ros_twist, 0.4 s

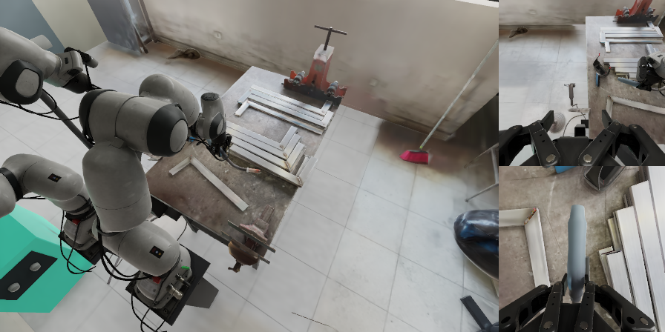R 531 -99 88, 2 -1 -100, 94 -33 2, 34. L 351 266 411, 50 -1 -86, 0 -100 0, 89. Camera 1 -559 971, 49 28 -83, 49 -87 0

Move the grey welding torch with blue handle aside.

right_twist: {linear: {x: 0.005, y: 0.032, z: -0.081}, angular: {x: -0.01, y: 0.00, z: -0.03}}
right_gripper: {position: 0.015}
left_twist: {linear: {x: 0.000, y: 0.000, z: 0.000}, angular: {x: 0.00, y: 0.00, z: 0.00}}
left_gripper: {position: 0.089}
